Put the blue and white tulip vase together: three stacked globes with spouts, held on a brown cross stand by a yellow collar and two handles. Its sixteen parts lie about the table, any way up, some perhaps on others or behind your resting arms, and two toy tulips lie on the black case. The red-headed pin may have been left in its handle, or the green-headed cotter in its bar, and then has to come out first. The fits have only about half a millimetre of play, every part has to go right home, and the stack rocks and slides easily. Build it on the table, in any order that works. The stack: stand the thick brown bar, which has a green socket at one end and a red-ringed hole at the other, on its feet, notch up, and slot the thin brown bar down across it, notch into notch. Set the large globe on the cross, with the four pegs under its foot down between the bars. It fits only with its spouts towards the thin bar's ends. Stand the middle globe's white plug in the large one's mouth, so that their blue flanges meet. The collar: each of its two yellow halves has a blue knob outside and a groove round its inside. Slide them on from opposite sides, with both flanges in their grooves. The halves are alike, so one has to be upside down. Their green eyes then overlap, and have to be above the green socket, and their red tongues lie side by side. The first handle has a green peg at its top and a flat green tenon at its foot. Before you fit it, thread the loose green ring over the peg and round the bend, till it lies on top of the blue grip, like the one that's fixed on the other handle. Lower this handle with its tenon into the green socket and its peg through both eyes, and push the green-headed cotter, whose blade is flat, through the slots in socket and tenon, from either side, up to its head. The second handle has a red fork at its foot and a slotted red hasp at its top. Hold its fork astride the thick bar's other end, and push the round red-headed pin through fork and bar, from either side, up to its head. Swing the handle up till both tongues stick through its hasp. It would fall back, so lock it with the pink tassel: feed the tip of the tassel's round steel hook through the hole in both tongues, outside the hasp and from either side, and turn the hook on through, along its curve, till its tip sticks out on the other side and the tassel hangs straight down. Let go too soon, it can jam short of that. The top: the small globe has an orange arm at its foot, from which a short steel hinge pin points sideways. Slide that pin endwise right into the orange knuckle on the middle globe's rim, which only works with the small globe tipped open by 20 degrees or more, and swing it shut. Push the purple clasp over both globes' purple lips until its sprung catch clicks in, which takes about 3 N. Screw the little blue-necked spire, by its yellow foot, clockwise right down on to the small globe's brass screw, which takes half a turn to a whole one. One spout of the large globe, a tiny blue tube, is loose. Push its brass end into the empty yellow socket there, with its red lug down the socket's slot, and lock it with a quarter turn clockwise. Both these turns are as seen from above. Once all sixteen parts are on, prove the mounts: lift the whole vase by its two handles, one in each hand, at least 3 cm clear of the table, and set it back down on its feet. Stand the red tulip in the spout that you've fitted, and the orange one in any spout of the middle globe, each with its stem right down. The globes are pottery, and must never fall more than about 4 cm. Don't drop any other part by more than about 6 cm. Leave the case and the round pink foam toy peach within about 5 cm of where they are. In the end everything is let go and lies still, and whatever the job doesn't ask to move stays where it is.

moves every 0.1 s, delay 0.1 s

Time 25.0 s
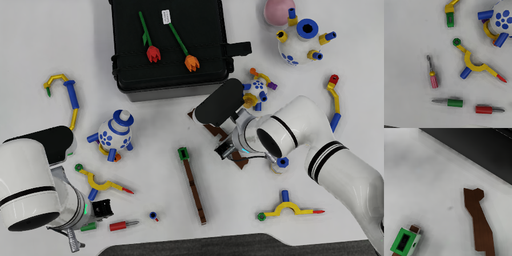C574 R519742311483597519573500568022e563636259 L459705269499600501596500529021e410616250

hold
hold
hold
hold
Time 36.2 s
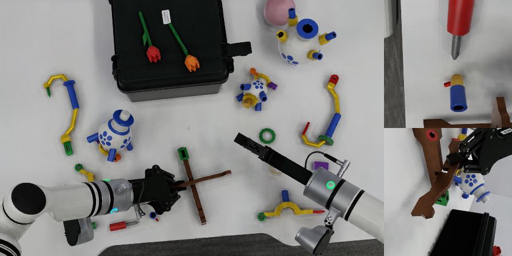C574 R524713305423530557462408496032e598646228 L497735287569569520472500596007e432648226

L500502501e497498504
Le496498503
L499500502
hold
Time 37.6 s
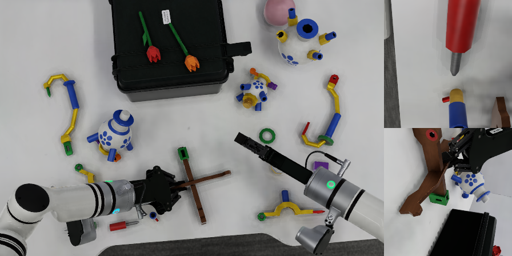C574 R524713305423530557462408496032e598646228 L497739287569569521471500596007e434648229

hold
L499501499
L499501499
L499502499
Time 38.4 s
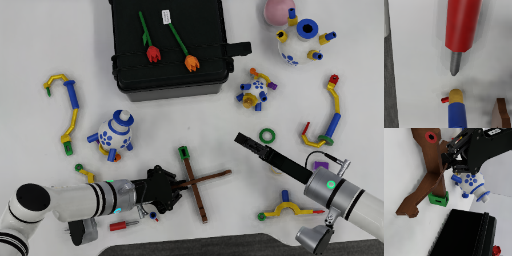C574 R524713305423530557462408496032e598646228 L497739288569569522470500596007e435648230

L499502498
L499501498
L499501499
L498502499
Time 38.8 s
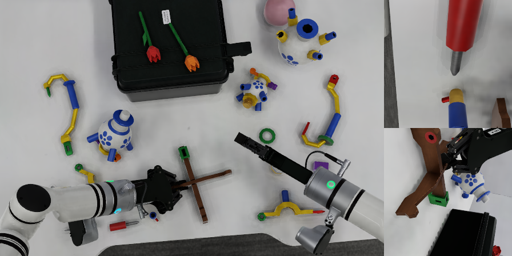C574 R524713305423530557462408496032e598646228 L497739288569569522470500595007e435648229

R503498504502502497500 L498502499500500500514
R506496508505504494500 L499501498500500500512
R512495513507506490500 L499501499500500500509
R515495515508507486500
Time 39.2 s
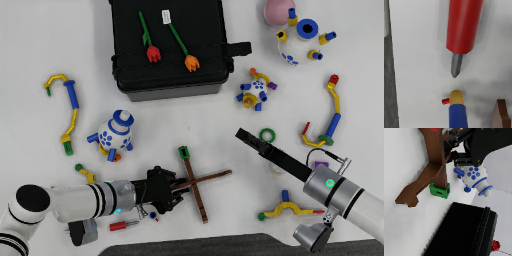C574 R525712308427531561456411492032e599646225 L497740288570569522470500596017e435648229

R518492519509509483500 L495496498
R521491521509510481500 L491491497
R521491523507510479500 L484489494
R520490525506509478500 L481487493
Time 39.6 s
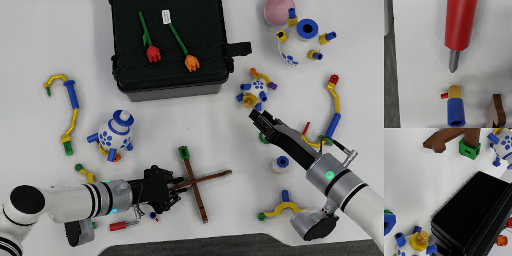C574 R533708317444538574433427487032e600646217 L495737287570568522470500595017e432648227

R521487527504507478500 L487493495
R522487528502506478500 L494500496e491496499
R524484532501504477520 L500501497e494497502
R526484534499503477520
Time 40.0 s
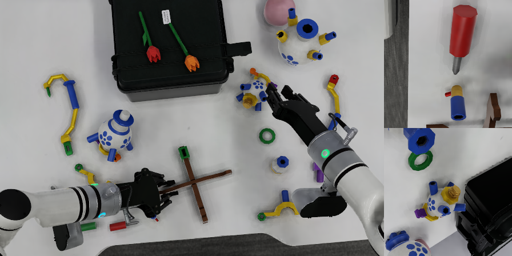C574 R541704328465548581412453491036e599646220 L492734286570568522470500595017e427647224

R526483534496499477513
R525482534495497478500
R525480534495495481500
R522483530494494484500
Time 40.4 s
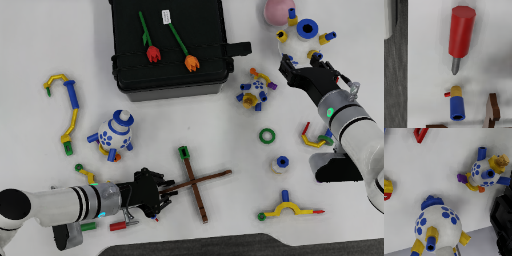C574 R550700340481561577402481491052e604636240 L492734286570568522470500596017e427647225

R520485526495494488500
R517485523496495490500
R513489517497496493500
R509490515498497495500
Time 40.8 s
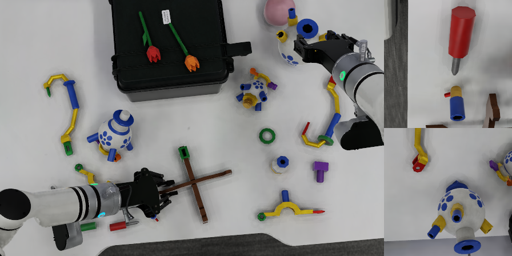C574 R557696349486570570401497483052e606621255 L492734286570569522470500596017e427647225

R505495508499499497500
R502496504
hold
hold
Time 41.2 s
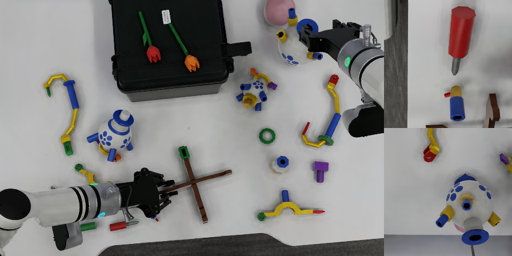C574 R559694351487571569402500482052e605617259 L492734286570569522470500596017e427647225

hold
R500507502
R499514503
R497523504
R496527505
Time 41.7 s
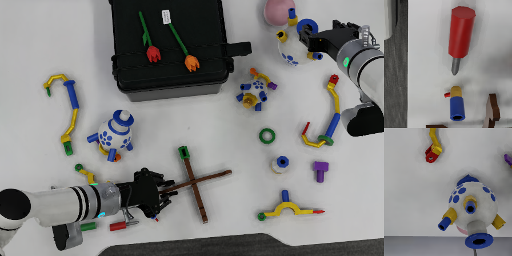C574 R559697353488571570402501482052e604619259 L492734286570569522470500596017e427647225

R495526507
R494522508
R493517510
R494515510
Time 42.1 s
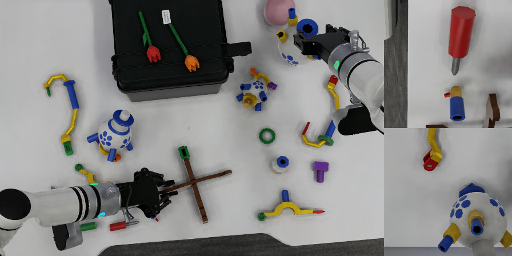C574 R559707356488571570402501482052e598623260 L492734286570569522470500596017e427647225

R493510509
R494508507
R495504504
R497502501
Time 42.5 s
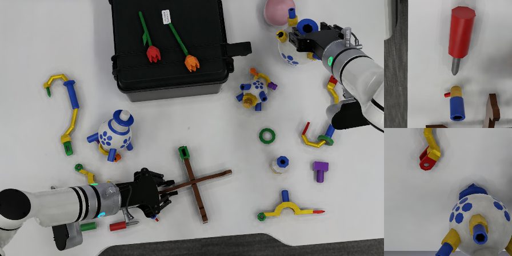C574 R558710359488571570402501482052e593624262 L492734286570569522470500596017e427647225

R497501499500499500460
R498501499500499500460
R499501499500499500460
R499501499500500500460
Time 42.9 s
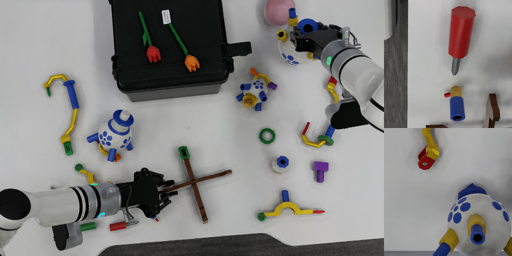C574 R557711359487571570402501481042e592624263 L492734286570569522470500596017e427647225

R499501499500500500460
hold
hold
hold
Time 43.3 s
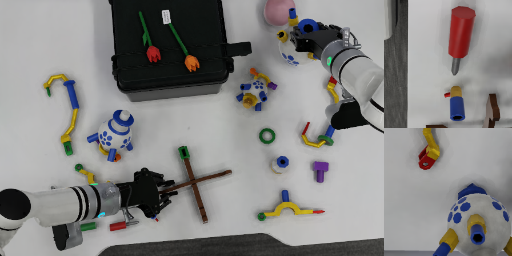C574 R557711359487571570402501481042e593624263 L492734286570569522470500596017e426647224

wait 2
R498490499 L498493502499497499500
R498480498 L496486504498494498500
R493470493498496500490 L493479507498492497500
R489467485497494499490 L492474508498490497500
R479464477496490499490 L490467511498488496500
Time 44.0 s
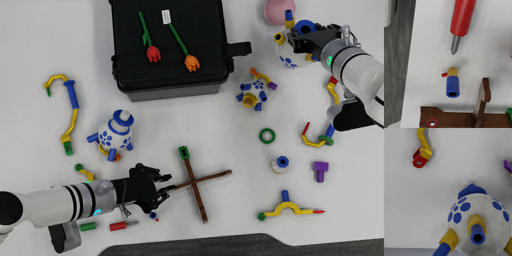C574 R554704355484573567403500478042e597619263 L490727288570566527461504592017e422646221

R474466470495487499490 L489463511497487494500
R470469465495486499490 L488463512497487494500
R468472463496485499490 L488463513497487494500
R465478460497483500490e510482498 L489466512498488494500e493497483
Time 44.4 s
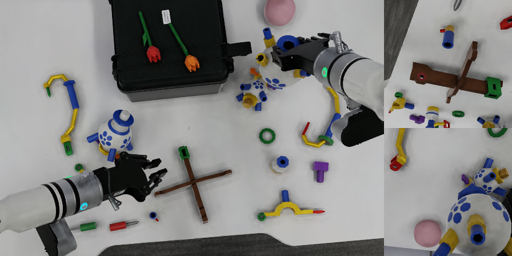C574 R542693340473578556409498460042e603607265 L487712293570562537445513583017e416643214

R465483459498483501490e508488497 L490470510498489495500e497499484
R464490457499483502490 L493476506498492495500
R464493456500482501490 L494479506499494496500
R461496457502482502490 L494484505498494497500
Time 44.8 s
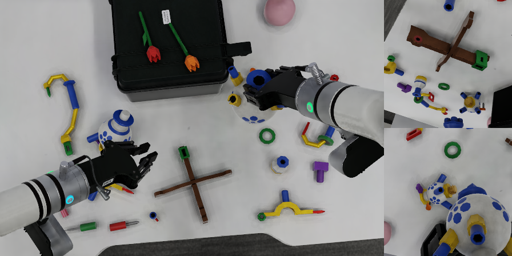C574 R527688321460580545422496438042e606603264 L483700297568557545435520574017e414642209

R461500457503483502490 L496487505499495497500
R461507456504483503490 L497494503
R461512456505483503490 L498498501
R466516461505486503490
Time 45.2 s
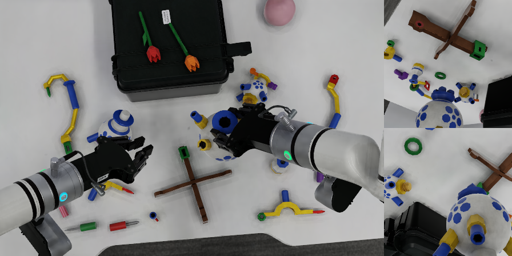C574 R513689303447576538439498420042e606608262 L482696298568556548432523570017e413641207

R469516466505488503490
R477519475504492502490
R481519481502494502490
R490519491501497502490
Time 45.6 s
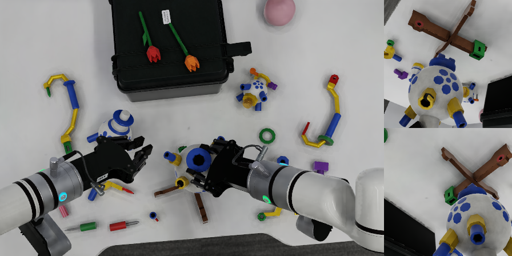C574 R503697290440573534452501412042e604620258 L482696298568555548432523570017e413641207

R496517497
R499510500
R498503500
R498498501
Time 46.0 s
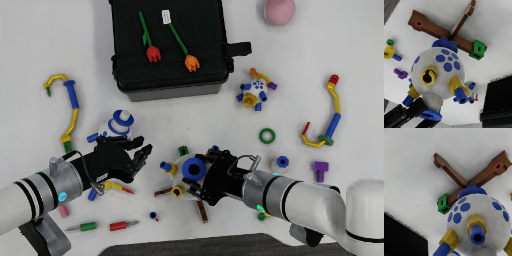C574 R502702289439572533453501412042e603625255 L482695298568555548432523570017e413641207

hold
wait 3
R500500502
R500501502
R501502502
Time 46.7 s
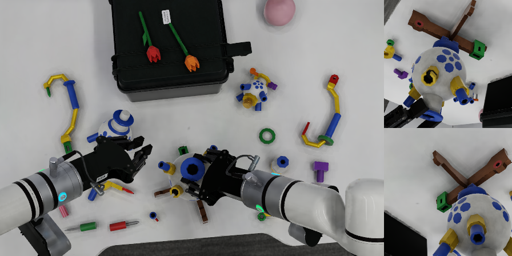C574 R501702289438571533454501411042e603625255 L482696298568555548432523570017e413641207

hold
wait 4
R500502499
R500505500
R500506500
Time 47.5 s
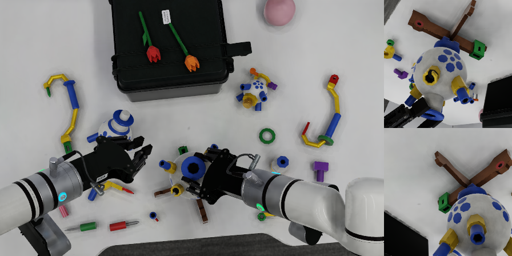C574 R502703289438571533454501411042e603625255 L482696298568555548432523570017e413641207

R500506500e499507494
R499504499e500506494
R500502500
hold
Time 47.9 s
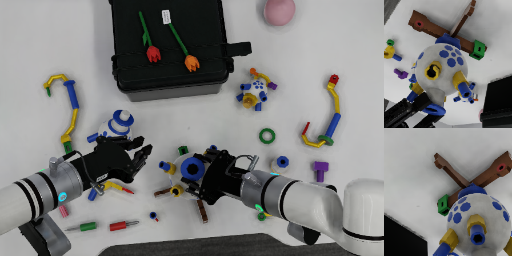C574 R501705289438571533454501411042e602627254 L482696298568555548432523570017e413641207

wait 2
R501502500501501500490
R501504500
R500505500
R500505501
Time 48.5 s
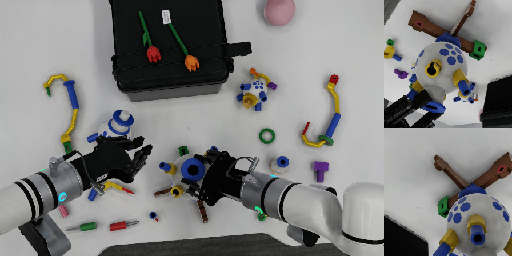C574 R501706289438571534453502412042e602629252 L482696298568555548432523570017e413641207

R500503500
hold
hold
hold
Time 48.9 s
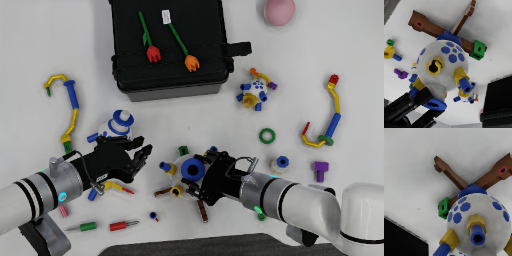C574 R501706289438571534453502412042e602629252 L482696298568555548432523570017e413641207

R500500500500499501514 L501505496498500504500
R500500500500499501512 L501509491496500507500
R501500500500500500509 L501513487495500511500
R502501500 L500517485494498513500
R506497498 L502521480493499517500
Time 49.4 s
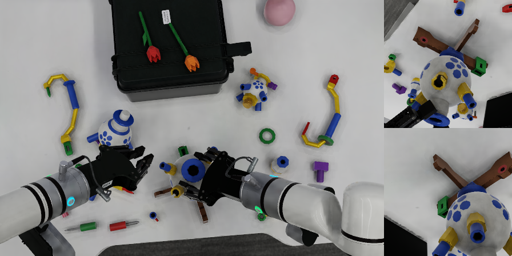C574 R501706289437570534454501411052e603629252 L482700294560566545428522566017e412641208

R509491495 L502523477491499519500
R514487494 L503522478491499519500
R517485494 L503523478491498518500
R512492496 L504520480492498516511e531515515
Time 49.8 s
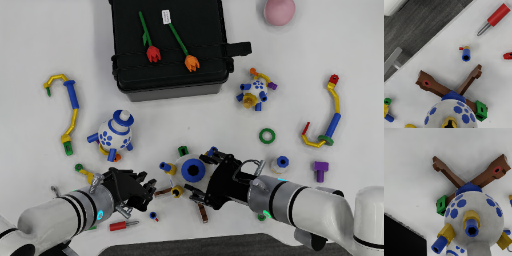C574 R504702287437570533454501411052e606627251 L482710284539585535421512560017e418644213

R507499500 L503517482493499514511e530512516
R503500501 L503514486494499512508
R502500501 L503513488494499510500
L503509491496499508500
